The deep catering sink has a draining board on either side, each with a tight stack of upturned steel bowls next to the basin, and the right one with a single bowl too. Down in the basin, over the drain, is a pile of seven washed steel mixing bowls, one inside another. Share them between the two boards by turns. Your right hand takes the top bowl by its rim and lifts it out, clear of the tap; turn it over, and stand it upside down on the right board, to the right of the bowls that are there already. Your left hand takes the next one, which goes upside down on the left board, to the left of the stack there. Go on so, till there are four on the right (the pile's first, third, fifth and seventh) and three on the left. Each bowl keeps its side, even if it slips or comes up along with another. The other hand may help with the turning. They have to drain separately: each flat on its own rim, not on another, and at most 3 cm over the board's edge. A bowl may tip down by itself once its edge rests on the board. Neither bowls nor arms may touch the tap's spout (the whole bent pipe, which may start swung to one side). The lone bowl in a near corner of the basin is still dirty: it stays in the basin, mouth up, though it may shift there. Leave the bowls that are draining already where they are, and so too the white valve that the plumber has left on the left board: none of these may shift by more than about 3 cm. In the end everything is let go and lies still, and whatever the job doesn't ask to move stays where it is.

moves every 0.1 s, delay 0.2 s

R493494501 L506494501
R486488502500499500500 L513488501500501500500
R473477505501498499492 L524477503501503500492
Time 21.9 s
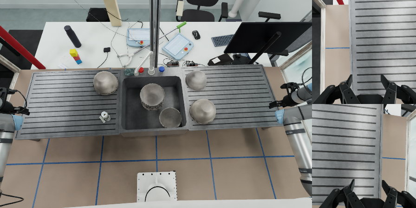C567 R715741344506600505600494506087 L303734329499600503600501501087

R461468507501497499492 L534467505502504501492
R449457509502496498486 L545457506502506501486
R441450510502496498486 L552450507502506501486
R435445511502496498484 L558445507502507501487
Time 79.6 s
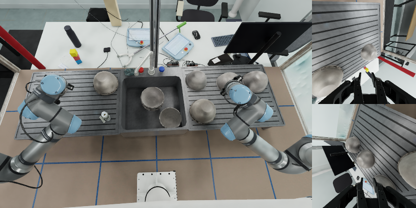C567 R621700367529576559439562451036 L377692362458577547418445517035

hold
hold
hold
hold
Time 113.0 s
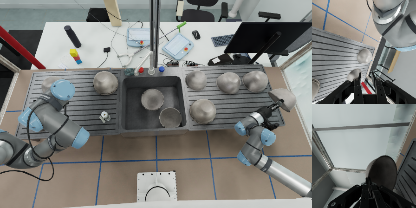C567 R703709342585488552510599506007 L374684324435576509426440469035

R496518496
R493517495498500503493
R490515494
R488513494
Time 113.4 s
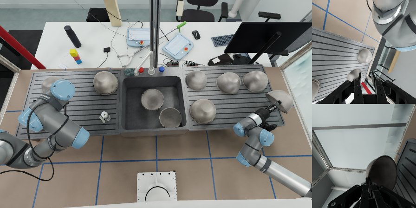C567 R702713342584490553509599505007 L374684324435576509426440469035

R488510494497500506493
R489508494496500509493
R490506495494500512514
R491504496493500513510
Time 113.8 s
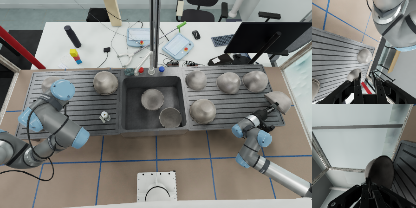C567 R700717340585493553507600503007 L374684324435576509426440469035

R492505496491500516526
R492505496490500518526
R493507497488500520537
R494509497487500522531
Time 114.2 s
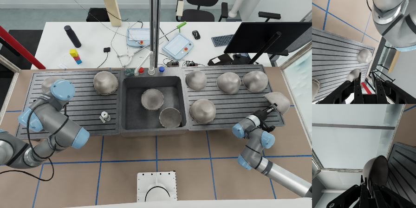C567 R698718339585503553498600498012 L374684324435576509426440469035

R495511498486500523539
R495513498486499523533
R494515498488499521535
R492516497490499519529
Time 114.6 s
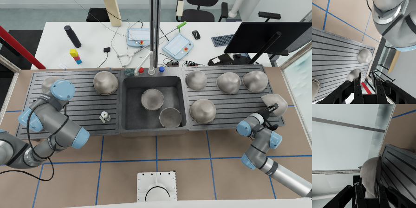C567 R697721338583525550479597486046 L374684324435576509426440469035

R490517496491499516520
R489518495492500515514
R487515493492500515508
R485511492491500515500
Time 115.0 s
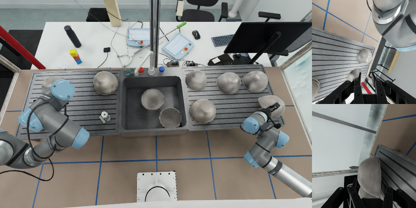C567 R695725337577543547464590477076 L374684324435576509426440469035

R483504491492500514500
R483497491492500514500
R481488490495501511500
R480480488498502508500
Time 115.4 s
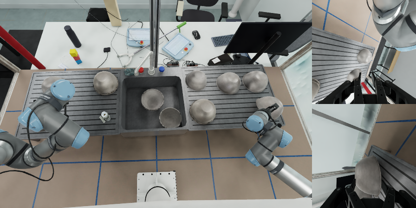C567 R692728335571555543454584471082 L374684324435576509426440469035

R473468487501504507490
R467458486504506506490
R458446490506509506482
R450436493507511506482
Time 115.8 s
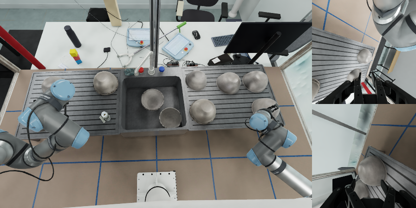C567 R688725333568561541448579468082 L374684324435576509426440469035

R444430498508512507481
R456445499506509505484
R454443501506509506490
R452442505507510506484
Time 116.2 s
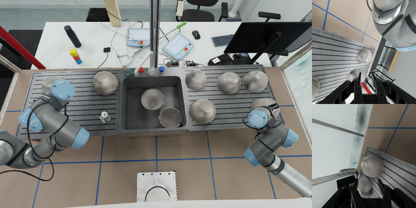C567 R678712330568563538442578476067 L374684324435576509426440469035

R446437509507511506489
R441434514508512507484
R454448511506509505484
R453448514506509505490
